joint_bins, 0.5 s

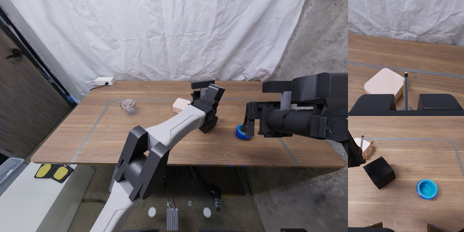R joints 0 73 70 -41 1 0, 335 -253 207, 73 -2 -69, -1 -100 1, 74. L joints -40 143 128 -14 -42 -24, 564 -89 127, 93 10 -35, 13 -99 6, 5. Camera 86 24 543, 69 1 -73, 1 -100 -1

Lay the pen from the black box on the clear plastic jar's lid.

128 128 128 128 128 128 255 148 117 114 138 146 138 0
